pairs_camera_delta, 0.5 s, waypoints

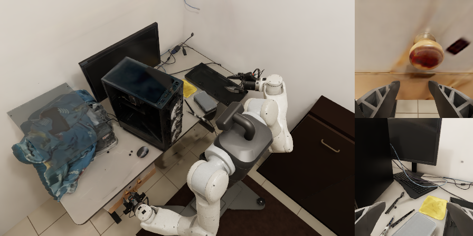R 298 -205 1264, -93 -12 35, 30 -79 53, 82. L -295 472 1280, -59 -16 79, 70 -59 40, 40. Camera 1194, 1 -56 -83

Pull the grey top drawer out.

L: position x=+9 y=-44 z=-54 rotation rx=-9.0 ry=+7.9 rz=-5.1 grip=-1
